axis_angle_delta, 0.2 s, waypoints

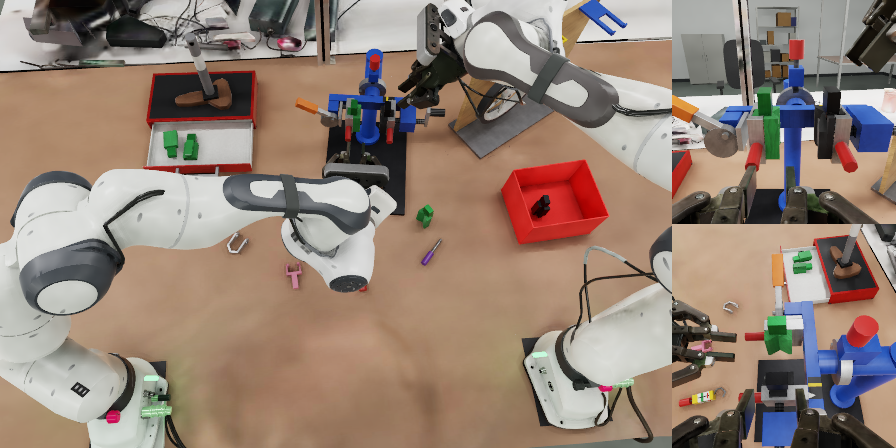R 506 -153 408, 8 57 -82, 99 -14 0, 39. L 439 -49 316, 96 -13 -26, -14 -99 0, 28. Camera -164 24 1267, 41 -2 -91, -6 -100 -1

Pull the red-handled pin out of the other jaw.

right position: 0.0 0.1 0.0; rotation: 0.71 -0.70 0.10 0.3; gripper: 3.8
left position: -0.9 -5.7 -0.3; rotation: -0.70 0.71 -0.03 0.2; gripper: 2.8
